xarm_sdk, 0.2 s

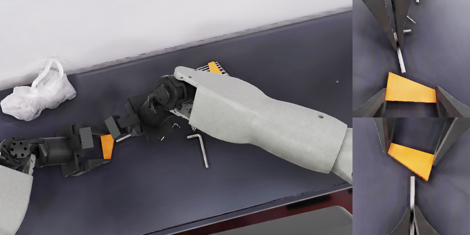R 442 104 19, -12 50 -86, 97 25 1, 4. L 422 179 13, 0 -81 -59, -100 0 0, 57. Camera 165 67 1258, 23 -5 -97, -21 -98 0
right.set_servo_cartesian([441.9, 103.5, 19.4, 179.3, -30.7, 104.7])
right.set_gripper_position(38)
left.set_servo_cartesian([422.1, 179.2, 13.3, -179.6, -54.0, -90.6])
left.set_gripper_position(535)

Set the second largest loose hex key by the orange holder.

right.set_servo_cartesian([441.3, 110.9, 19.4, 179.6, -30.7, 104.7])
right.set_gripper_position(0)
left.set_servo_cartesian([418.9, 185.4, -5.3, -181.3, -51.8, -88.1])
left.set_gripper_position(421)
